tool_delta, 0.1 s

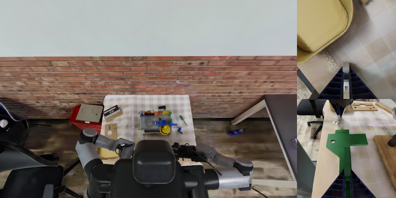R 129 1206 164, -85 51 11, 6 -11 99, 10. L -184 1278 162, -23 96 13, 51 1 86, 11. Camera 1296, 0 89 45, 100 0 0

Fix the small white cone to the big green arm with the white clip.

R511501509498500503490 L500500500500500500489
